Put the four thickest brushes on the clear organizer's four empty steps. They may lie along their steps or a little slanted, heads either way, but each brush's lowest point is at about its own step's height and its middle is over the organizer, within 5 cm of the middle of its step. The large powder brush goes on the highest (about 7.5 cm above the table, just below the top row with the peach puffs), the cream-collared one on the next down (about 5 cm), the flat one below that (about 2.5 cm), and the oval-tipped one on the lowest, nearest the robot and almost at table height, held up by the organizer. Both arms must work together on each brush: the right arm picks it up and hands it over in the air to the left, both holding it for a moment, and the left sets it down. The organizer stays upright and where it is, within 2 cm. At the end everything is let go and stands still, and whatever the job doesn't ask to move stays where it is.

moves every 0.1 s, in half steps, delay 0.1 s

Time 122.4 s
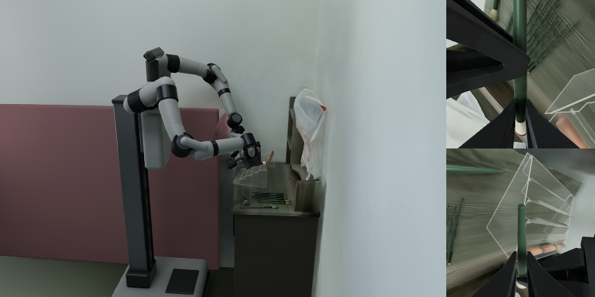C520 R533682688511573567467439572016e460632620 L545683693546575453467564570009e486583761

Re504492498
hold
hold
hold
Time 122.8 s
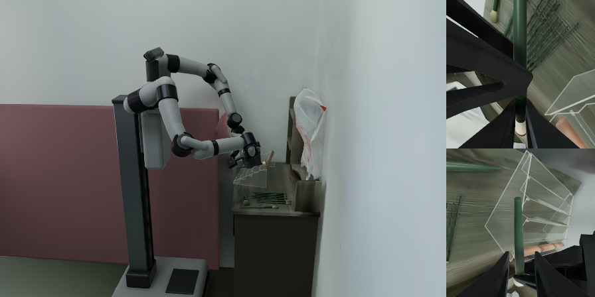C520 R533682689511573567467439572024e460631620 L545684692546575453467564570009e486583761

R498480500 L501498514500498500491
R498456504 L501496528502496502491
R495470490496506500500 L500494542504490504491
R492492479494512503500 L501492550507484505491
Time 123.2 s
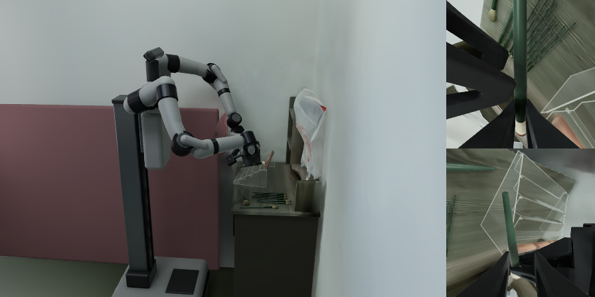C520 R532678689511572568468437571024e460630618 L545683694546576454465563569009e485583762

R489520475491524509500 L503492550509482507491
R486534483490532515500 L507492548509480507491
R483536492488534517500 L505494546509480505491
R483534494488534517500 L504494542507482505491
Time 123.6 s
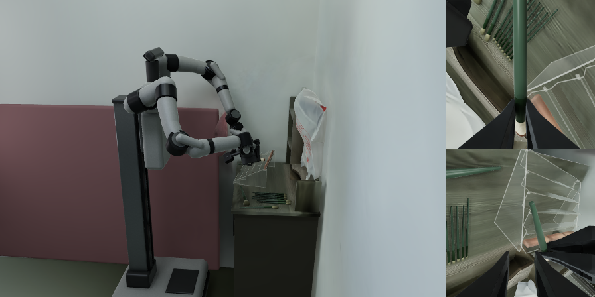C520 R532679686518577562485440579024e456628613 L544683703546580463453558567009e483580765

R487532493490534515500 L502494542509482507491
R487532493490534515500 L505494544509480507491
R483532496488534517500 L504492538509482505491
R484530498488534517500 L504494538509482507491
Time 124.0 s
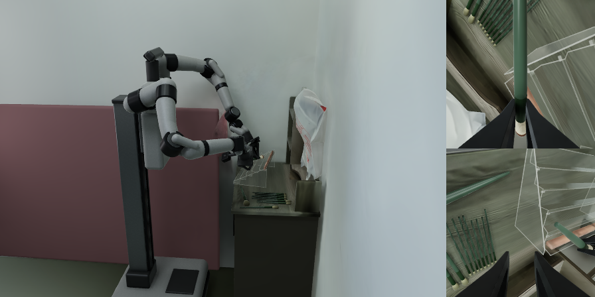C520 R531685685525584549515447583024e451628610 L544682710546585474441551562009e482577767

R486526497490534515500 L504494536507482507491
R486528499490534517500 L506494538507480505491
R484530500490534517500 L506494536509480505491
R486528501492534517500 L505492532509482505491
